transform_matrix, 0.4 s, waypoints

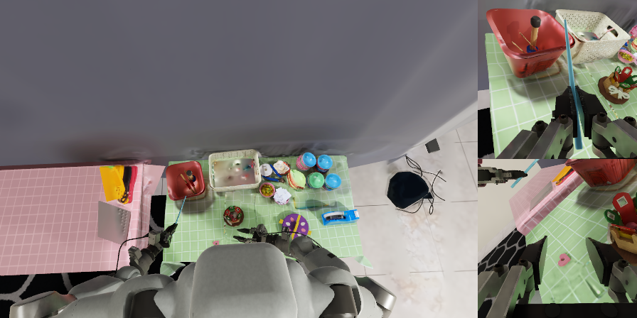R 224 14 123, 26 91 -31, 73 -40 -55, 45. L 269 290 174, 71 -48 -51, -35 -88 33, 4. Camera 69 -4 1486, 36 0 -93, -4 -100 -1
right matrix: 0.630 0.730 0.263 0.224 0.082 -0.400 0.913 0.014 0.772 -0.554 -0.312 0.123; gripper: 0.045
left matrix: 0.606 -0.350 0.715 0.269 0.058 -0.876 -0.479 0.290 0.794 0.332 -0.510 0.174; gripper: 0.004

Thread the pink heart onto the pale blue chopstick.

right matrix: 0.340 0.935 0.098 0.211 0.359 -0.226 0.906 0.044 0.869 -0.273 -0.413 0.079; gripper: 0.046
left matrix: 0.607 -0.351 0.713 0.269 0.056 -0.876 -0.478 0.290 0.793 0.330 -0.512 0.173; gripper: 0.000
